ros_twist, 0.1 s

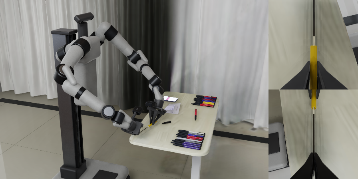R 431 -247 37, 17 72 -68, 97 -23 0, 2. L 464 -112 33, -14 -54 -83, -97 23 1, 11. Camera 936 -1643 817, -33 88 -34, 94 35 0

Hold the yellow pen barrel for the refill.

right_twist: {linear: {x: 0.017, y: 0.065, z: -0.004}, angular: {x: 0.00, y: 0.00, z: 0.00}}
right_gripper: {position: 0.000}
left_twist: {linear: {x: 0.014, y: 0.018, z: -0.004}, angular: {x: 0.00, y: 0.00, z: 0.00}}
left_gripper: {position: 0.000}
